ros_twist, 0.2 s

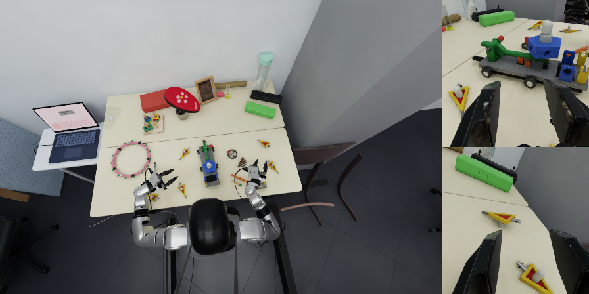R 299 -259 108, 89 -44 -9, -36 -82 44, 43. L 276 187 121, 49 -86 -14, -87 -49 0, 37. Camera 45 -41 994, 38 -2 -93, -9 -100 -2

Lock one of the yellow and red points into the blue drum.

right_twist: {linear: {x: 0.003, y: -0.041, z: -0.038}, angular: {x: 0.47, y: 0.14, z: -0.52}}
right_gripper: {position: 0.043}
left_twist: {linear: {x: 0.000, y: 0.000, z: 0.000}, angular: {x: 0.00, y: 0.00, z: 0.00}}
left_gripper: {position: 0.038}
